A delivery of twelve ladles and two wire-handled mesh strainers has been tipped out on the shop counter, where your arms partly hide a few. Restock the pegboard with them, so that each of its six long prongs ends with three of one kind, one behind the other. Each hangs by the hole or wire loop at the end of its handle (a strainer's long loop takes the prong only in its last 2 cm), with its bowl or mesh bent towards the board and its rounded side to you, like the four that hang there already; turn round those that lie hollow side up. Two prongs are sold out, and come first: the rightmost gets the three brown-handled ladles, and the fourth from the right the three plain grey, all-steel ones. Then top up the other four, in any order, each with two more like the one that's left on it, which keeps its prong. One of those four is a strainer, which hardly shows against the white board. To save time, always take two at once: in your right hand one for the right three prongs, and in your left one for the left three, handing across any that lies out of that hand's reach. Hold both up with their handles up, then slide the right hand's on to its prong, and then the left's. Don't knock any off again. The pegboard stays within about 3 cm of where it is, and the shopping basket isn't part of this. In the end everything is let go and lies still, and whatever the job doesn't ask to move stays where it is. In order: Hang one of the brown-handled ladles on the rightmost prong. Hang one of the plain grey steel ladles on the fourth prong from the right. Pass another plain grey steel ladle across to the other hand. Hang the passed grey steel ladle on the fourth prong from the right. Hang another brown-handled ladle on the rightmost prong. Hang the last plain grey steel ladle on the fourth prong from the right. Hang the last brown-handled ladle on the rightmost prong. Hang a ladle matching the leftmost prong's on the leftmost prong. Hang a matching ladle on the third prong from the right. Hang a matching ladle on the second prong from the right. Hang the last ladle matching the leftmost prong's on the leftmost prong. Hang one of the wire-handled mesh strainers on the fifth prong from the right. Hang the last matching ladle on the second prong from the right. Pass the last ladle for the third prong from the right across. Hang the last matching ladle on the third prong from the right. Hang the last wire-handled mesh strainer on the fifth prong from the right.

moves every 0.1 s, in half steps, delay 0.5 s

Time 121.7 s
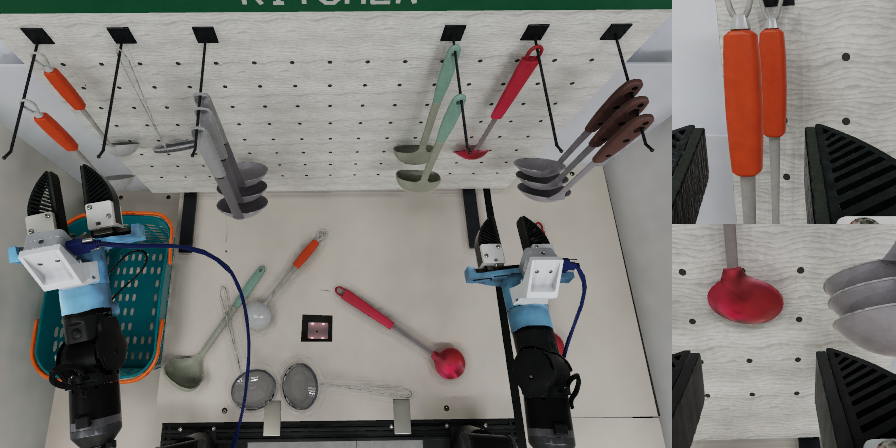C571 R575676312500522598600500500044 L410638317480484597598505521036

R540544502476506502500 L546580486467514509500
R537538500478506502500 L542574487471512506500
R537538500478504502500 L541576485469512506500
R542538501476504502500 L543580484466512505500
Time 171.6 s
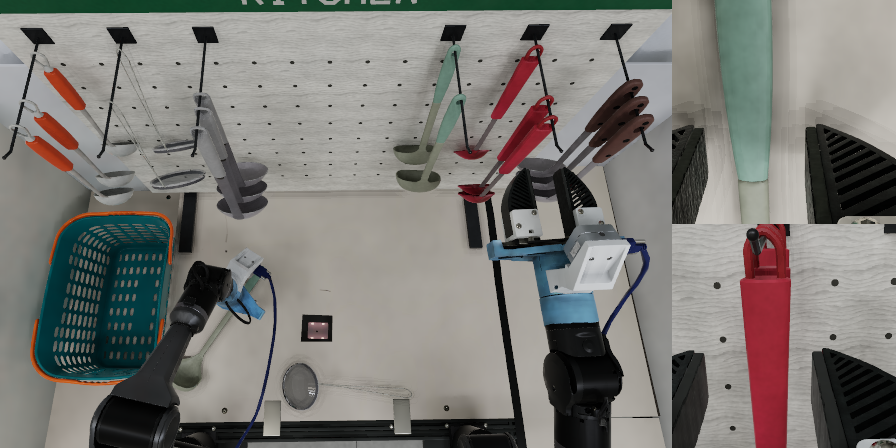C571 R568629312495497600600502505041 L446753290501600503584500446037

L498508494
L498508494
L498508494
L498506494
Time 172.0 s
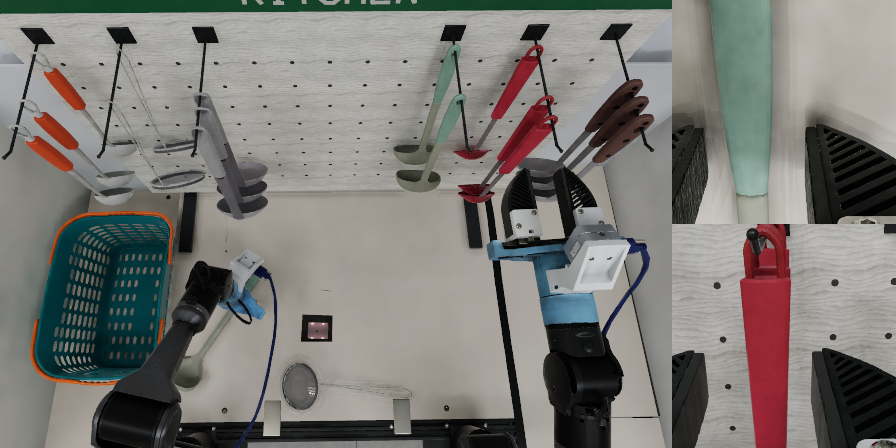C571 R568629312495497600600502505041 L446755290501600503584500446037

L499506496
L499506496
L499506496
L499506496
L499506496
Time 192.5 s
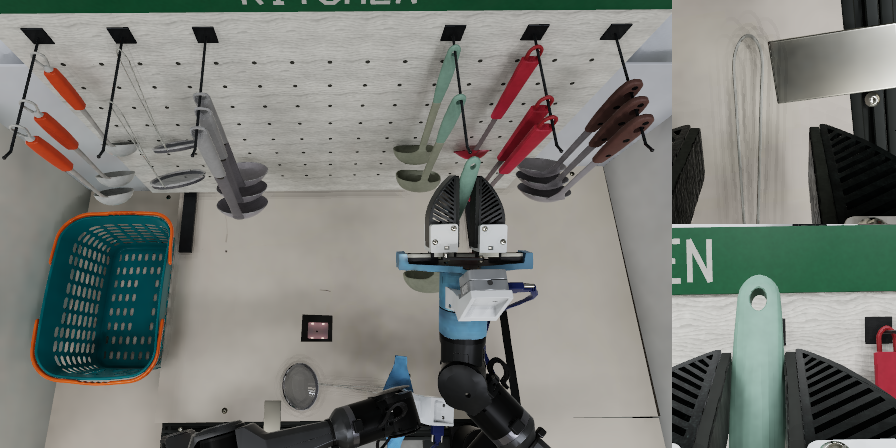C571 R541621307499459591600501501020 L532741238512599501487503401039

L504530507
L504520507
L500512506
L495508505
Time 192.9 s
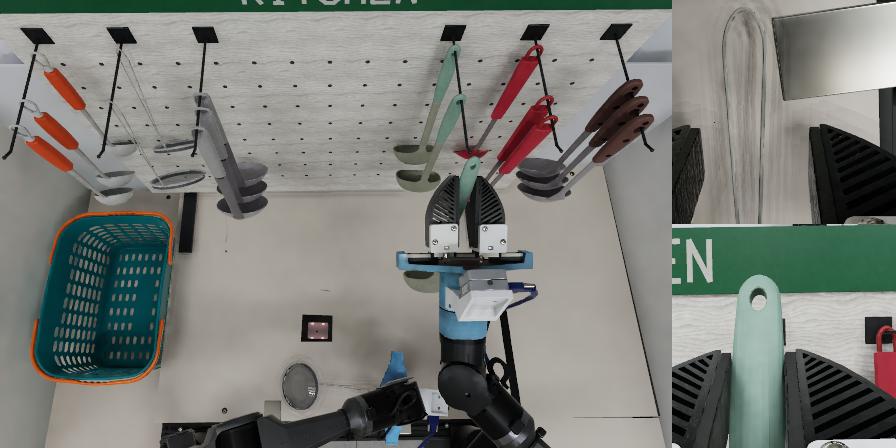C571 R541621307499459591600501501020 L530750240503600500488500401039

L495506505
L495506505500498500460
L495506505500498500460
L495506505500498500475
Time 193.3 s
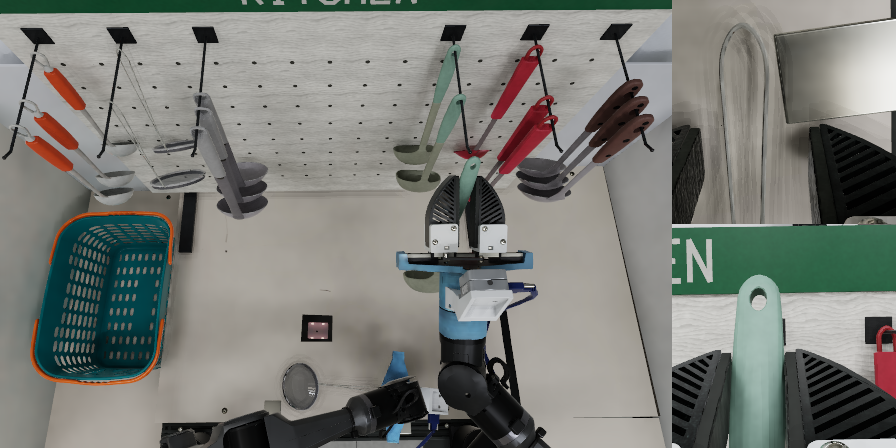C571 R541621307499459591600501501020 L531754240503600500488500401039

L497504503500498500491
L496502501500498500491
L498502501500498500491
L487474497501500498491
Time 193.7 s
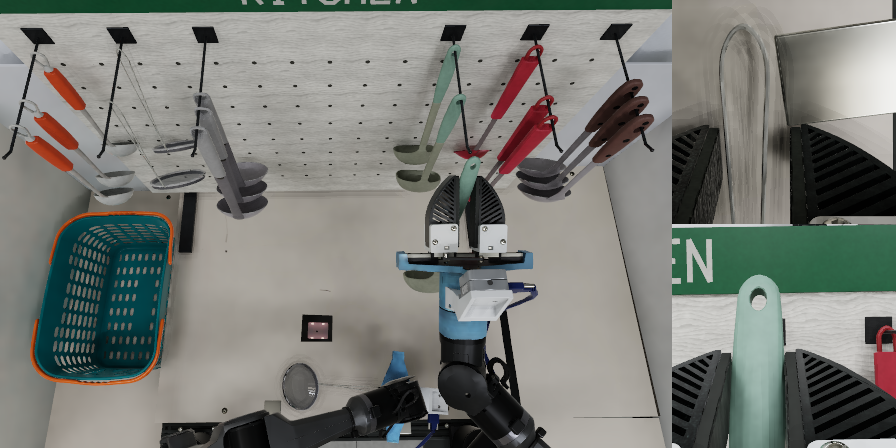C571 R541621307499459591600501501020 L531754240503600500488500401017

L478444494502500493491
L473424493501500489491
L475412492503500487491
L482438495502500491491
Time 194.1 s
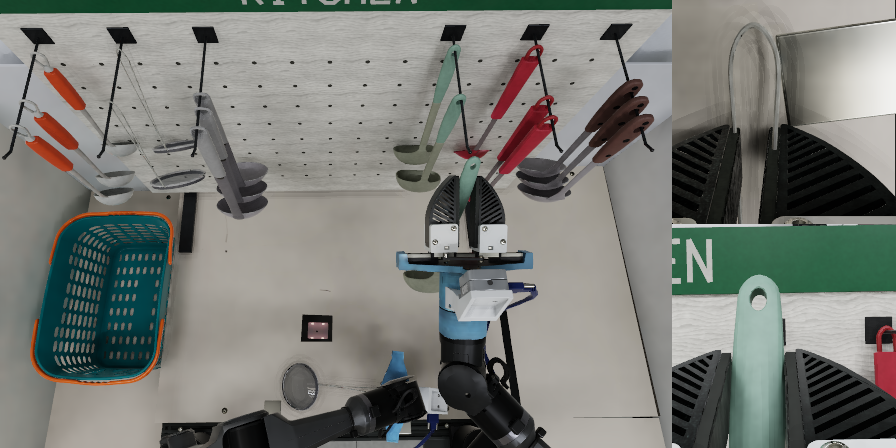C571 R541621307499459591600501501020 L531754240503600500488500401010

L488466495
L493486496
L495492495
L497492495
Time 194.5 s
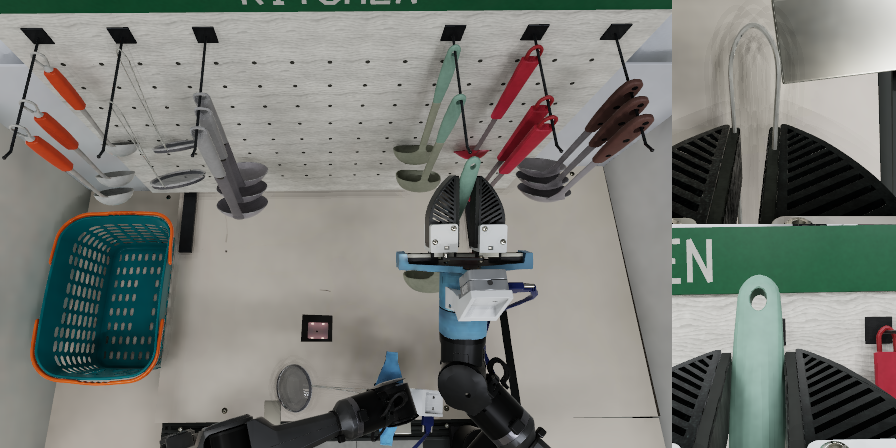C571 R541621307499459591600501501020 L528747240507600501489502401010

L497490497
L499492496
L499492498
L501494498
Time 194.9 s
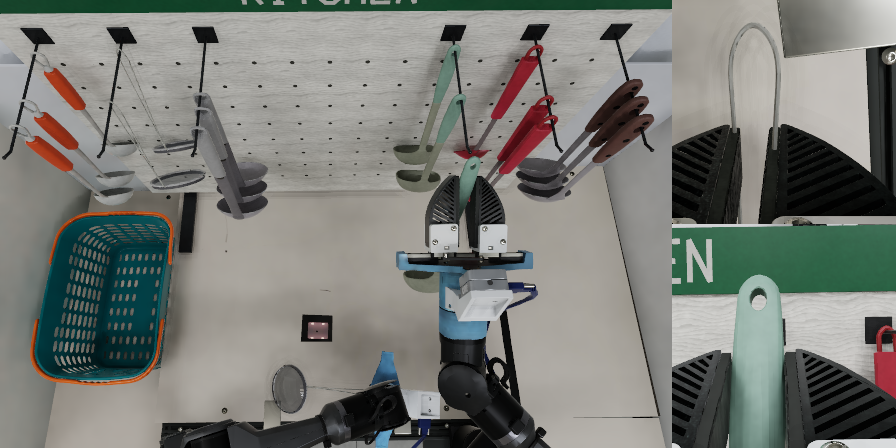C571 R541621307499459591600501501020 L526742240510599502489503401010

L504496499
L504498499
L504498499
L504498499
L504498499
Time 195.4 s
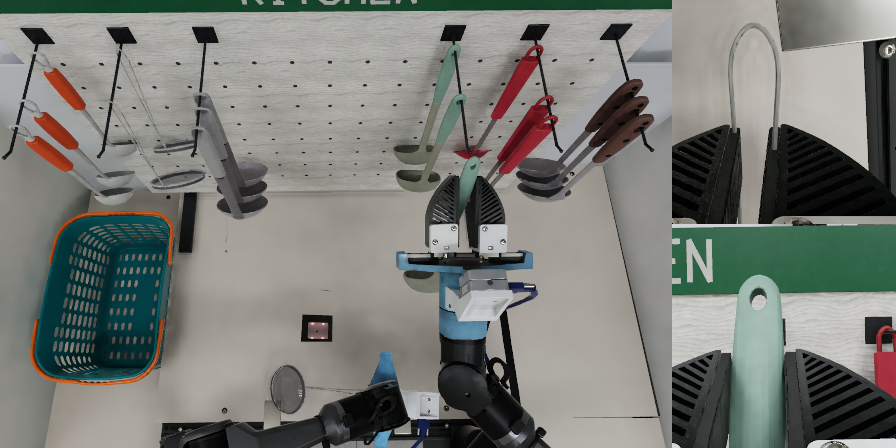C571 R541621307499459591600501501020 L526742240509600502489503401010

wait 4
L479470522509488494491
L459438546515476488491
L441416566520468482491
L434412578524464481491
L431418581524462481491
L432422576523462479491
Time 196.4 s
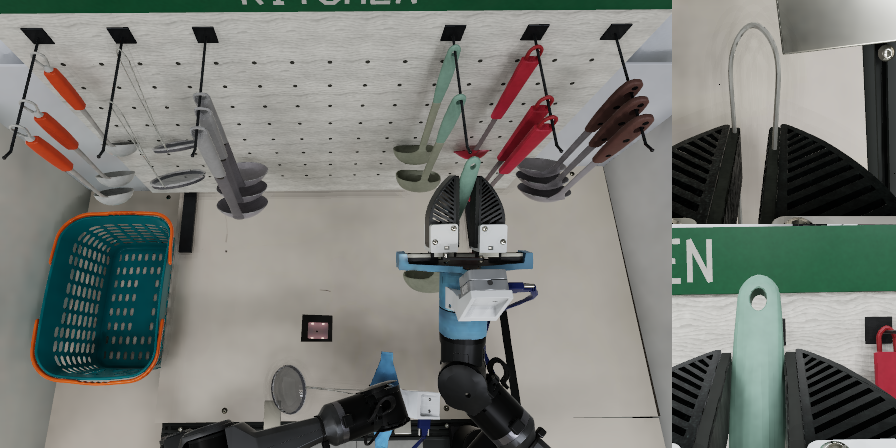C571 R541621307499459591600501501020 L526740240511599502490503401010

L435424573523464479491
L436422571525464479491
L436422571525464477491
L436424571525464477491
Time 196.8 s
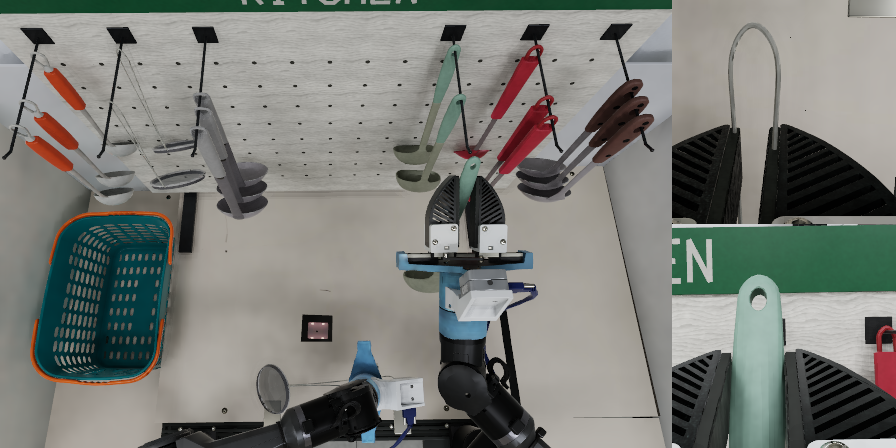C571 R541621307499459591600501501020 L518726248519597514506513401010

L435424567525466477491
L435424567525466477491
L435424565527466476491
L434424563527466476491
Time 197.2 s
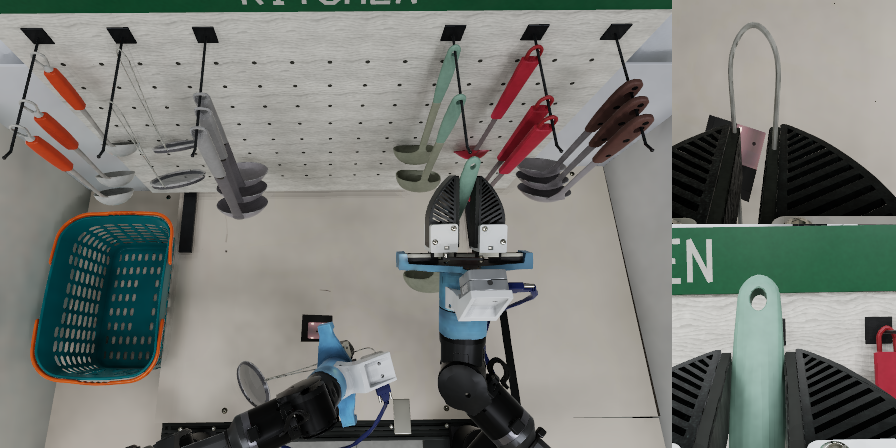C571 R541621307499459591600501501020 L507712259526592530527523407010

L434424561527466476491
L433424559527466476491
L433424558527466476491
L430424556527468476491
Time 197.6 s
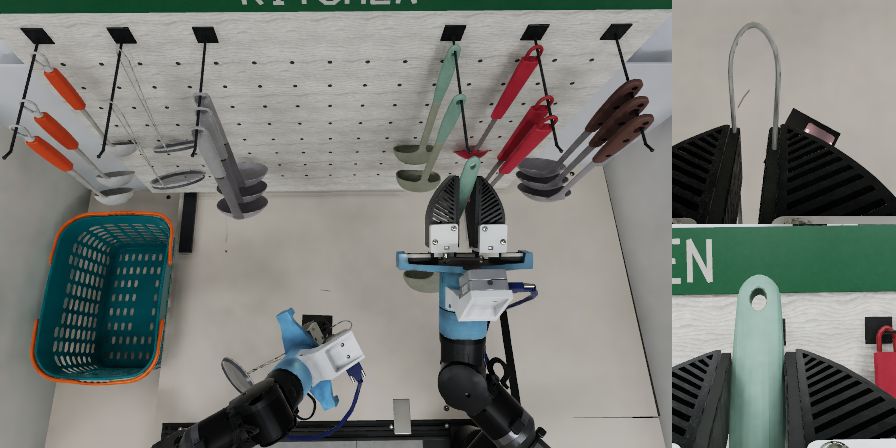C571 R541621307499459591600501501020 L497699269530583547548530417010

L429422552527468476491
L431418550529468476491
L430416548529468476491
L430412548531468475491
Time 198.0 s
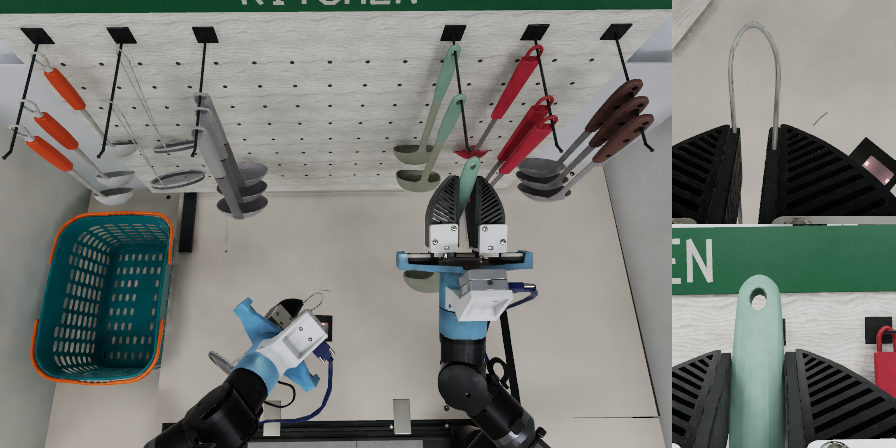C571 R541621307499459591600501501020 L486686278530571564566532433010

L429408544531468475491
L428408542531468477491
L426408541531468477491
L426408539533468477491
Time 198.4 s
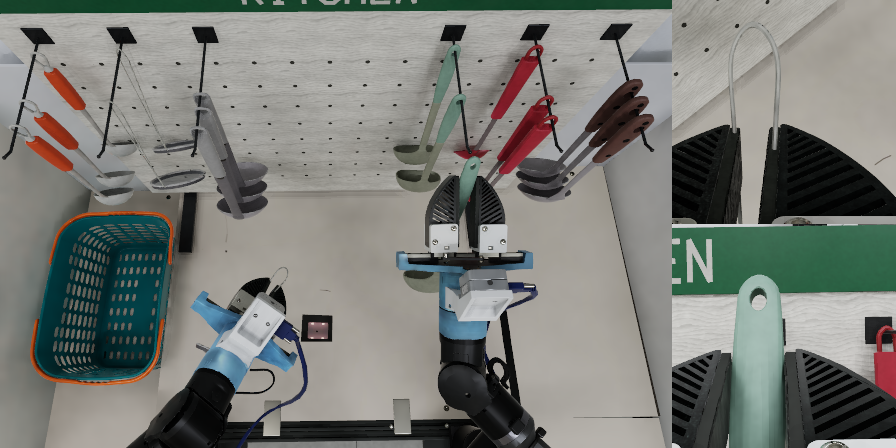C571 R541621307499459591600501501020 L474674285525559577581531450010

L424408535533470477491
L425408530533470477491
L425408529534470479491
L422408527534470479491
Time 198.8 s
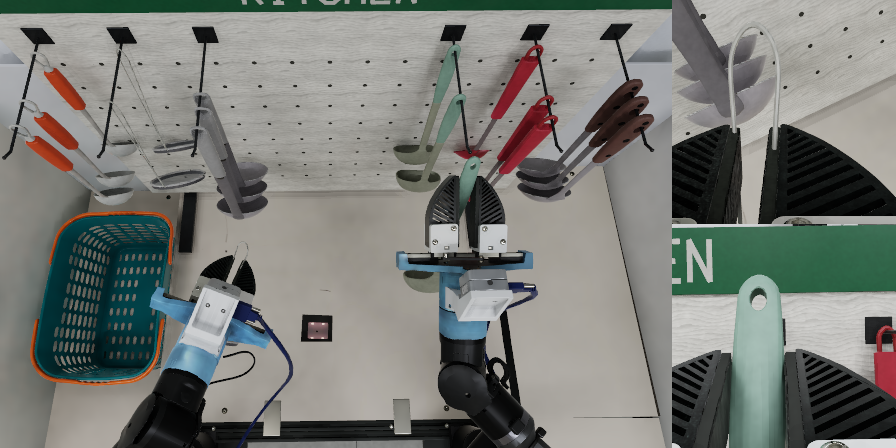C571 R541621307499459591600501501020 L460660293514543589593525474010

L422410527534470479491
L422414527534472479491
L444424530527480484491
L463430531520486490491
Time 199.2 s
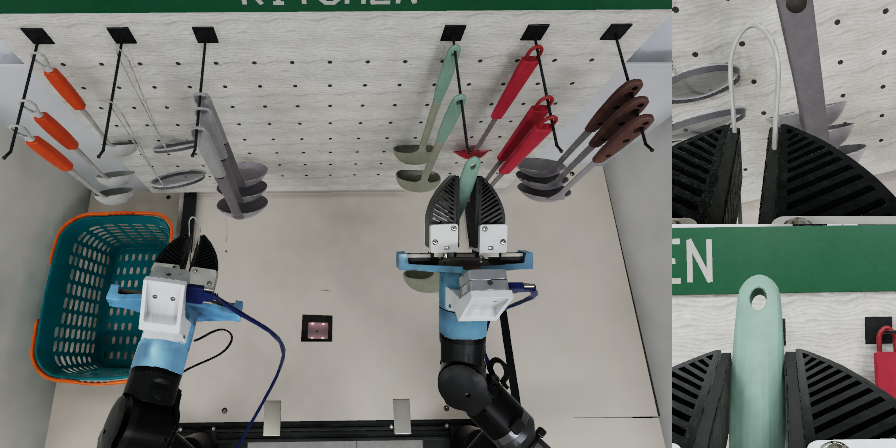C571 R541621307499459591600501501020 L449649297503530595598516492009

L486436531512494497491
L498440530506498500491
L504462522
L502486516
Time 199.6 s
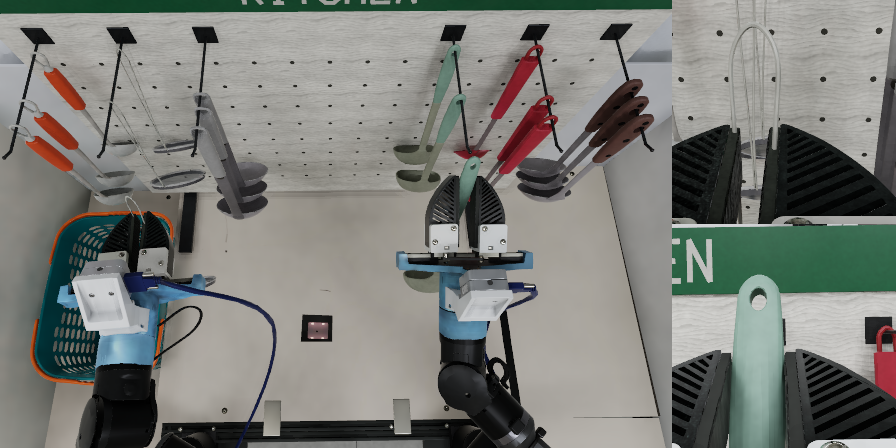C571 R541621307499459591600501502020 L435635301488514598599503512009

L499500513
L499504511
L501502510
L500500508
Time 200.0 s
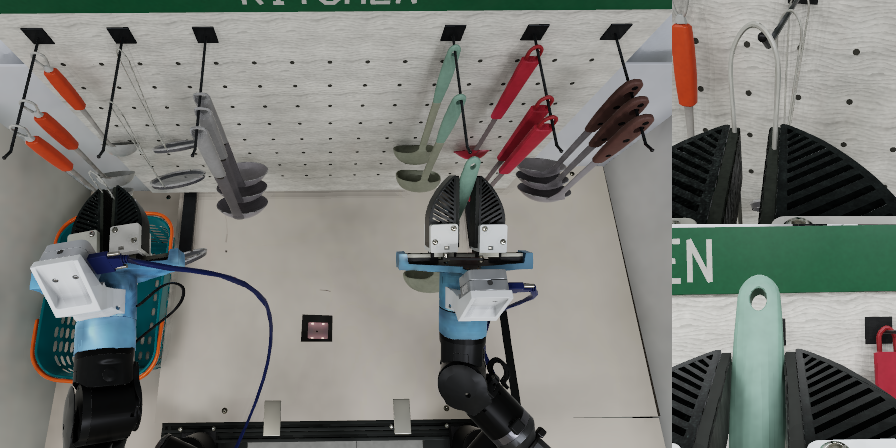C571 R541621307499459591600501502020 L432624304484508598599498516009

L502500508
L501498504
L501496502
L500496500
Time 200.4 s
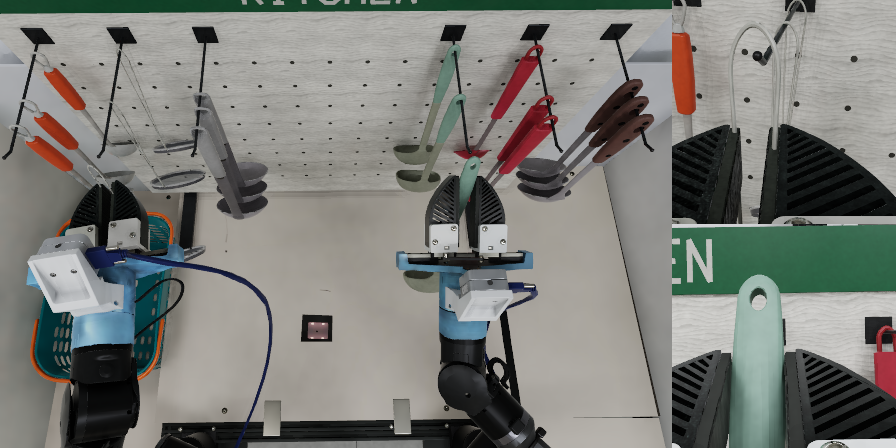C571 R541621307499459591600501502020 L432623305484508598599498516009

L500496500
L500496500
hold
hold
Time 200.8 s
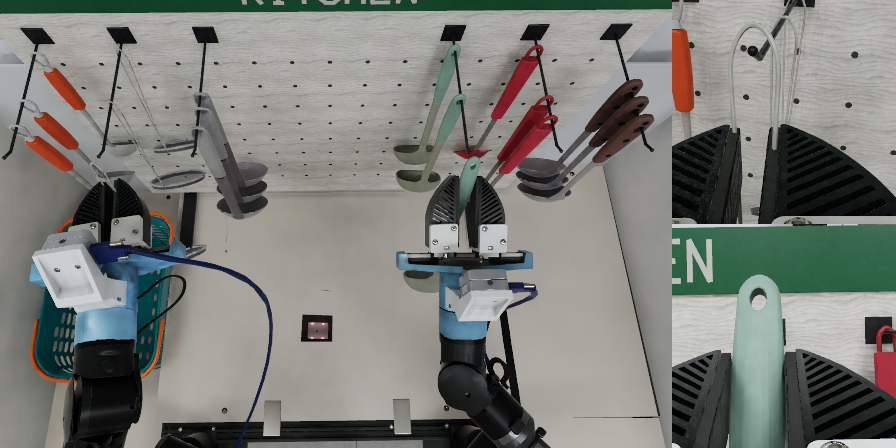C571 R541621307499459591600501502020 L432624306483509598599499517009

hold
hold
R502502506498500499490
R503506512
R501506512
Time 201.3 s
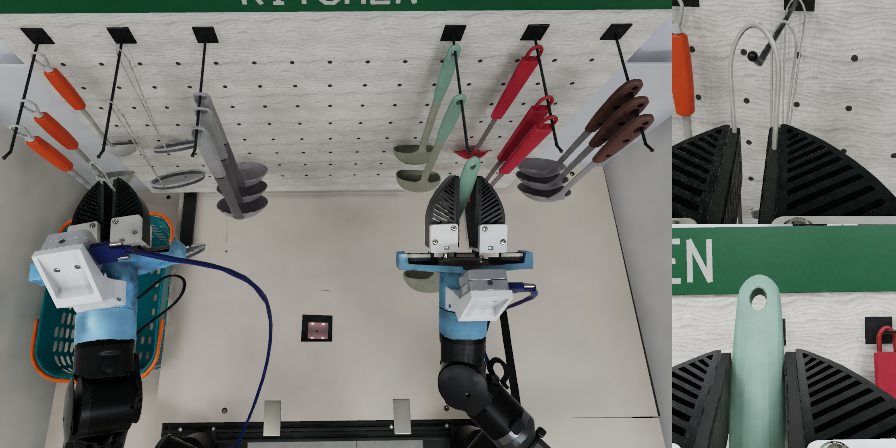C571 R541621307499459591600501502020 L432624306483508598599499517009

R498506509
R495504505
R495504503
R495502503
R497502503
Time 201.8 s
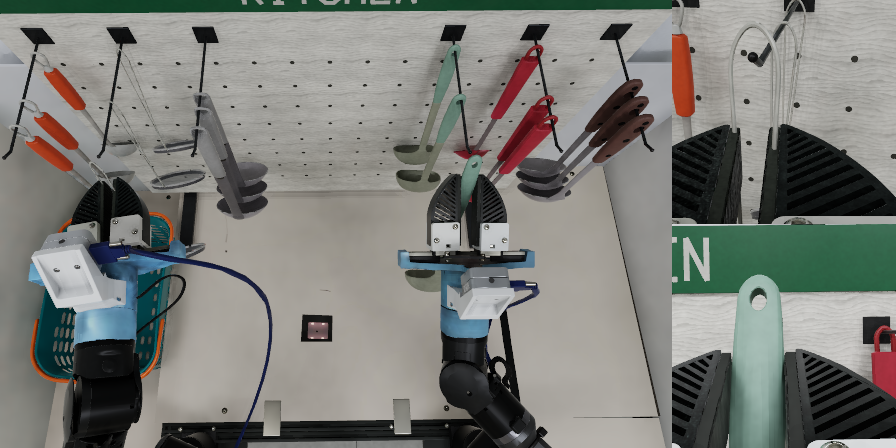C571 R542621307499459591600500501020 L432624306483508598599499517009

R497502503
hold
hold
hold
hold
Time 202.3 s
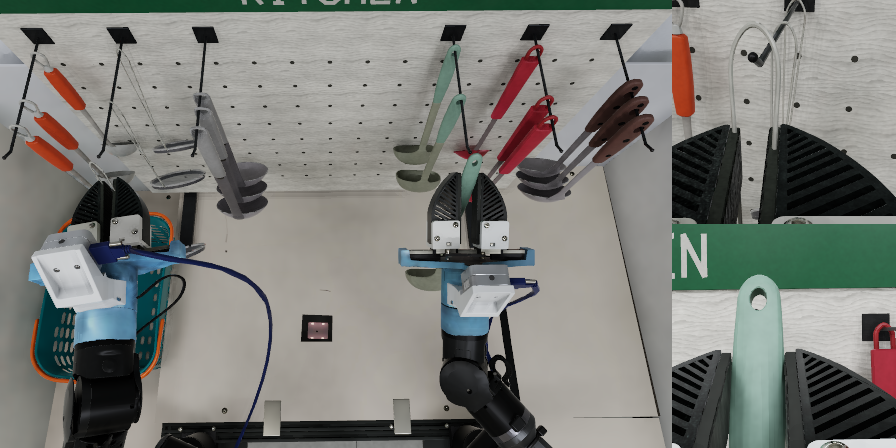C571 R542622308499459591600500501020 L432624306483508598599499517009

R499500502
R500502506500502500490
R499502511
R501504510498504499490
R503504510
R503504510
R506506513498504499490
R504508515
